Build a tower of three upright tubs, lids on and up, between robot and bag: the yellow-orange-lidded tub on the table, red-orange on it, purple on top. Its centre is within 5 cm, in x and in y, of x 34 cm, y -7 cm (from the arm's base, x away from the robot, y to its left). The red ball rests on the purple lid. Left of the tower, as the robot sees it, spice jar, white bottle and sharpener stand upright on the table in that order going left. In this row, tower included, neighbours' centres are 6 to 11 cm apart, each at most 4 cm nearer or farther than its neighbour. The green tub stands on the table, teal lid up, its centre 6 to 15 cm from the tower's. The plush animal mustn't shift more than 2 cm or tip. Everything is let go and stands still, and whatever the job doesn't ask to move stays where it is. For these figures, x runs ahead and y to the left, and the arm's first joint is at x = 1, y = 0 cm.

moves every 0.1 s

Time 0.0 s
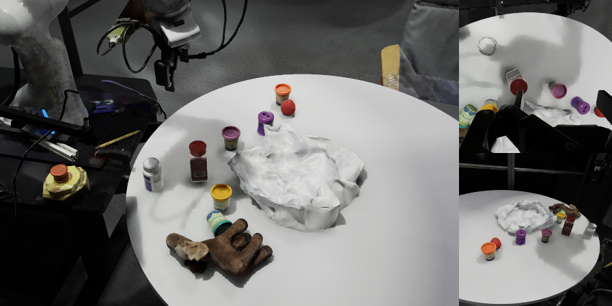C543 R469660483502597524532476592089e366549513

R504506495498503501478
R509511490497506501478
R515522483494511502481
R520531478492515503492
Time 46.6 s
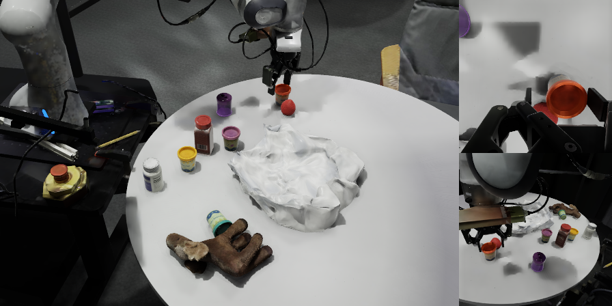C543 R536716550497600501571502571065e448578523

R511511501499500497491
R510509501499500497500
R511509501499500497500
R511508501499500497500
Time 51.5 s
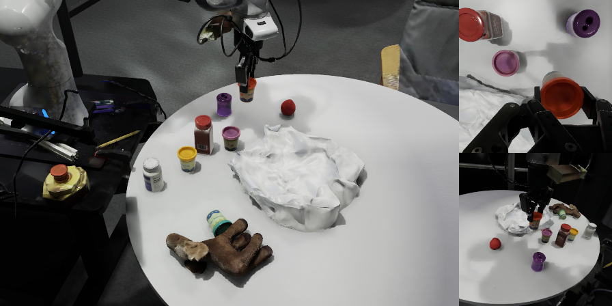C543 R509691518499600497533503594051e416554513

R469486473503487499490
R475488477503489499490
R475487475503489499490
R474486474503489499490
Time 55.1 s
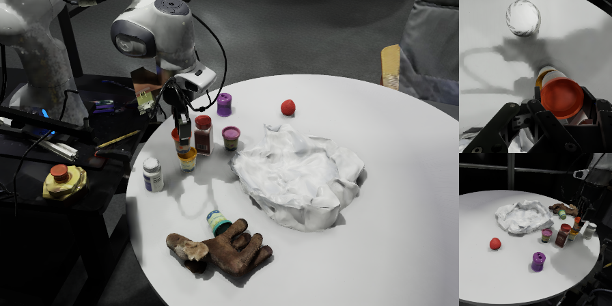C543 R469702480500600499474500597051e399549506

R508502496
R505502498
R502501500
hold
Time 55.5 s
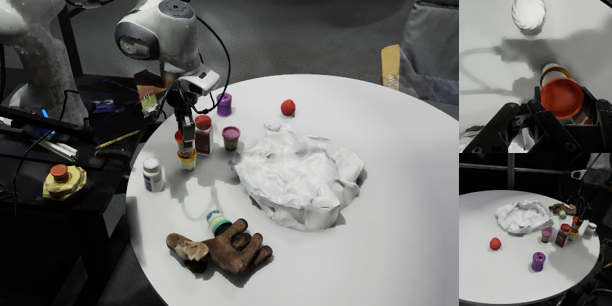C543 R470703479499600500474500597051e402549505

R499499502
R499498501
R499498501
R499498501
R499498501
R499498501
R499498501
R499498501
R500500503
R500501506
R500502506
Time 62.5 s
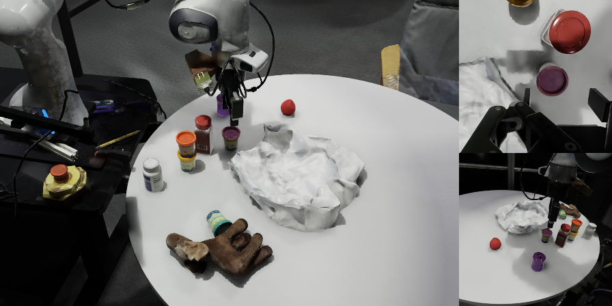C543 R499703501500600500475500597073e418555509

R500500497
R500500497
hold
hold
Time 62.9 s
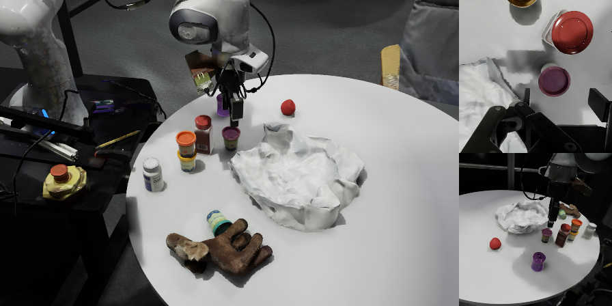C543 R499703500500600500475500597073e419555509

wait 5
R500508500
R500517500
R501525500
R501529499
R502528499
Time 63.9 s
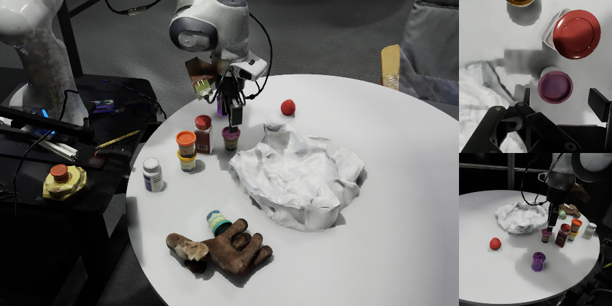C543 R498709500499600500475500597073e423557508

R503523499
R504518499
R504514499
R503511499
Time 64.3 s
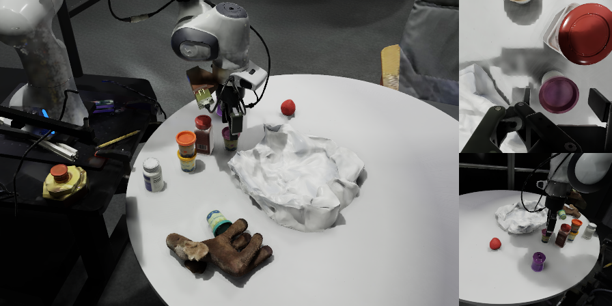C543 R498715500499600500475500597073e428560508

R503510500
R502510500
R502509500
R502507500500499499487
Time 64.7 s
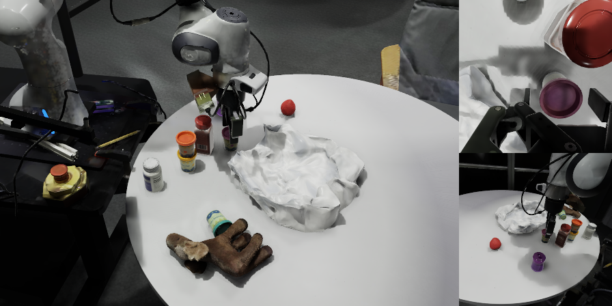C543 R499718500499600500475500597071e430561508

R502504500500499499487
R502502500500499499491
hold
hold
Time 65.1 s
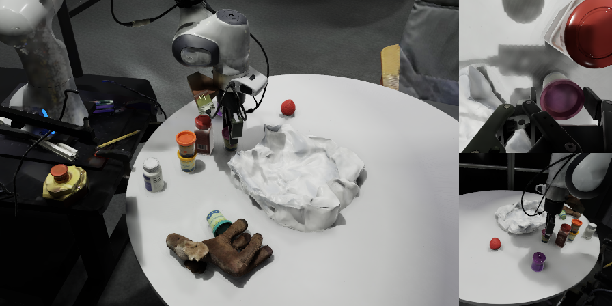C543 R499719500500600499475500597060e431562508

hold
hold
hold
hold
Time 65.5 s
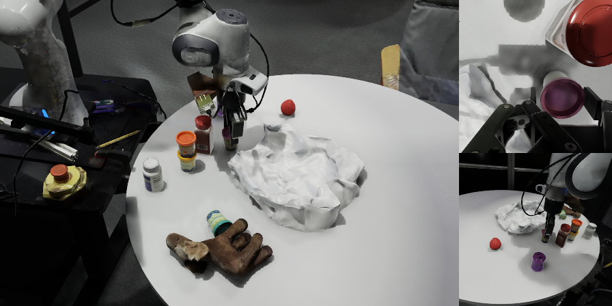C543 R499719500500600499474501597061e431562508

hold
R499500500500500500460
R499500500500500500460
R499500500500500500460
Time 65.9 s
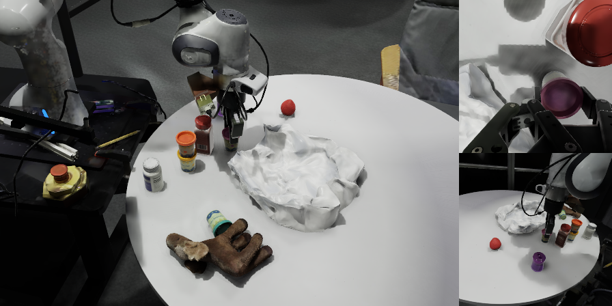C543 R499719500500600499474501597051e431562508

R499500500500500500460
R499500500500500500460
R499500500500500500460
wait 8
R499489500
R499479500
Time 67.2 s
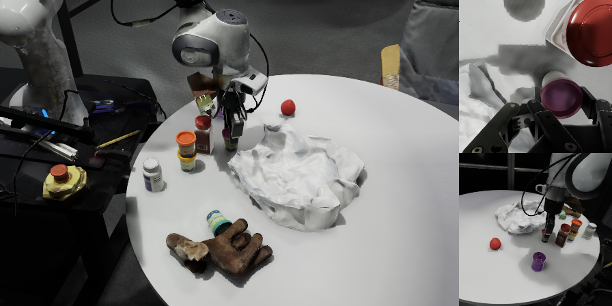C543 R499718500500600499474501597051e430561508

R499457500
R498436500
R495419499
R491410498
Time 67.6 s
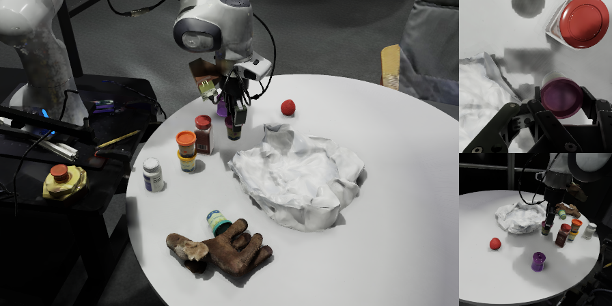C543 R501705500501600499474501597051e421556509

R477414490
R465421483
R454443476
R449462472
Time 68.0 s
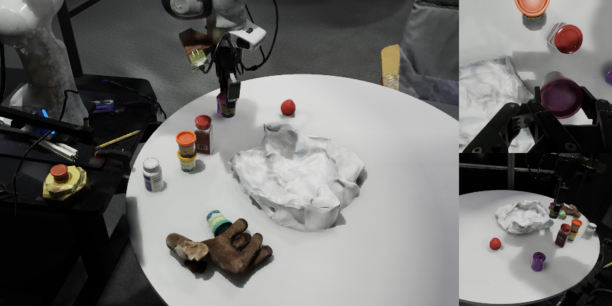C543 R495685495501600499474501597051e402549509

R448476472
R448488472
R451494474
R455496476
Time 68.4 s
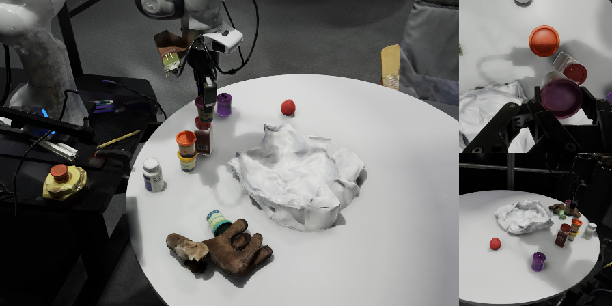C543 R482683487500600499474501597051e390548509

R465496482
R474500486
R481503490
R485506491
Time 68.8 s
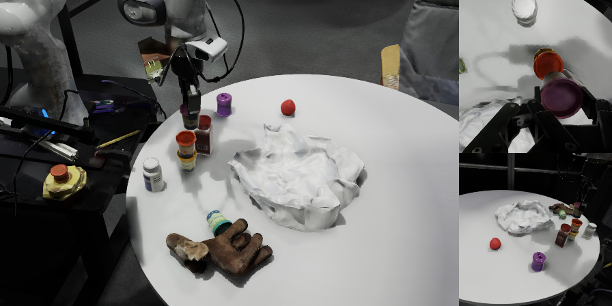C543 R474685483499600499474500597051e385547509

R488506491
R490505491
R493503492
R496503494
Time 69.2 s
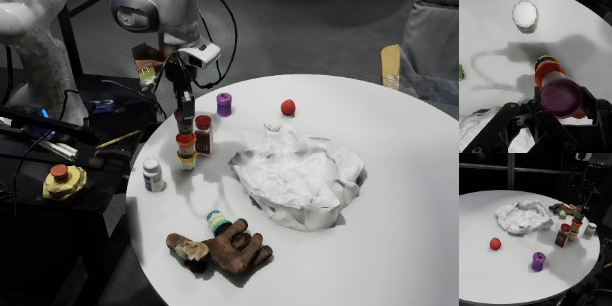C543 R471688481499600500474500597051e385547509

R499504495
R500506496
R500507495
R501506495
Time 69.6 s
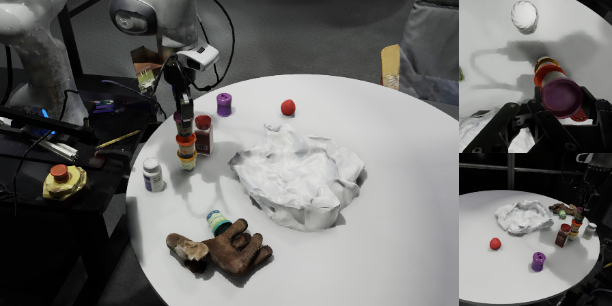C543 R470690482500600499474501597051e386547509

R501503495
R501501495
R502499495
R502498495
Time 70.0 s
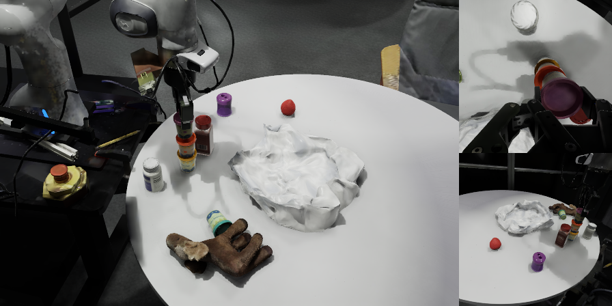C543 R470691481500600499474501597051e387547509

R502498495
R502498496
R502498497
R502498498
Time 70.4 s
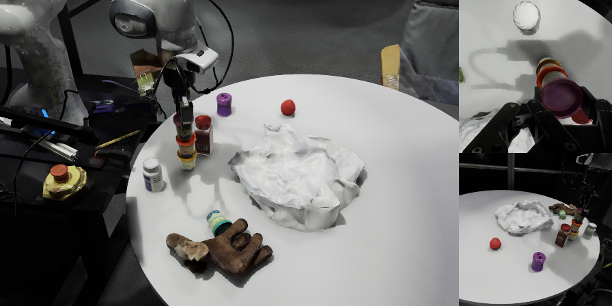C543 R470690480500600499474501597051e387547508

R502498499
hold
hold
hold
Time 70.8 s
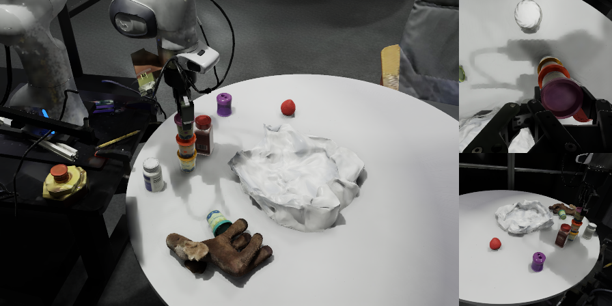C543 R471690480501600499474501597051e387547508

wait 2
R498502500
R498503500
R498505500
R498506500
R499507500
R500507500
R500508500
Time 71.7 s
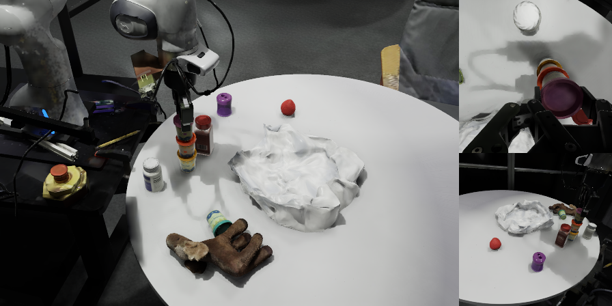C543 R470691480500600500474500597051e388547508

R501508500
R501506500
R501505500
R501504500
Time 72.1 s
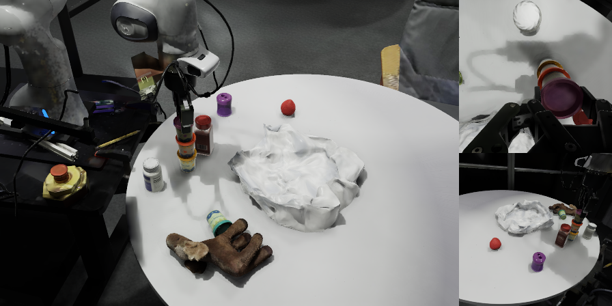C543 R470693480499600499474500597051e389548508

R501503500
R501502500
R500502500
hold
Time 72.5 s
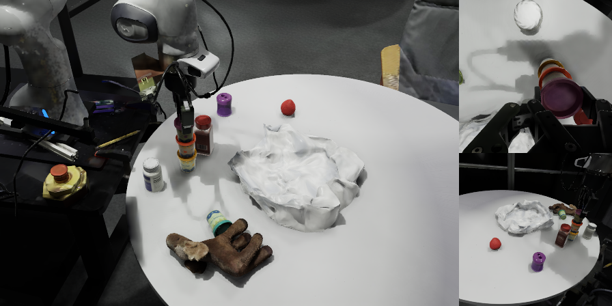C543 R470693480500600499474501597051e390548508

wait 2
R499501502
R499501502
R499501502
R499501502
hold
R499501502501500500517
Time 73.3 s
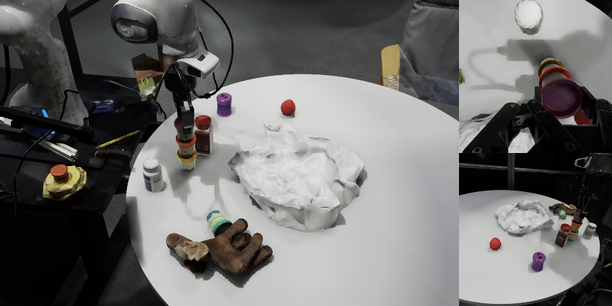C543 R470693480500600499474501597051e390548508

R499501501501500500517
R499501501501501500517
R500500501501501500510
R502499501
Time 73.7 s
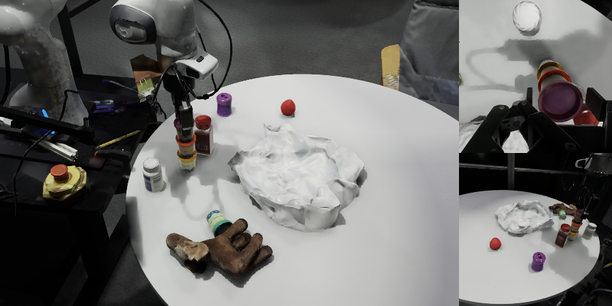C543 R470694480500600500474500597068e390548508

R503498501
R503498500
R503498500
R502498500
